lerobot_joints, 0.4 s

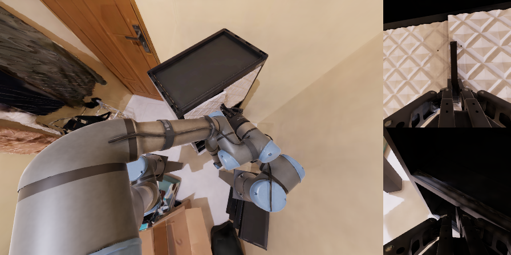R joints -43 -214 -85 68 111 -23, 296 -37 305, 13 67 -73, 97 -22 -3, 11. L joints -147 -107 -111 -51 154 89, 378 -89 1064, 75 49 -44, -54 84 0, 12. Camera 71 -20 1598, 31 15 -94, 18 -98 -10
{"right_j1.pos": -42.8, "right_j2.pos": -214.1, "right_j3.pos": -85.1, "right_j4.pos": 67.7, "right_j5.pos": 111.3, "right_j6.pos": -22.8, "right_grip.pos": 12, "left_j1.pos": -147.2, "left_j2.pos": -107.1, "left_j3.pos": -111.3, "left_j4.pos": -51.3, "left_j5.pos": 153.8, "left_j6.pos": 89.2, "left_grip.pos": 14}

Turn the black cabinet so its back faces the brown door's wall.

{"right_j1.pos": -38.4, "right_j2.pos": -214.4, "right_j3.pos": -84.6, "right_j4.pos": 69.7, "right_j5.pos": 106.3, "right_j6.pos": -16.6, "right_grip.pos": 12, "left_j1.pos": -146.4, "left_j2.pos": -105.3, "left_j3.pos": -114.7, "left_j4.pos": -44.3, "left_j5.pos": 152.0, "left_j6.pos": 95.2, "left_grip.pos": 0}
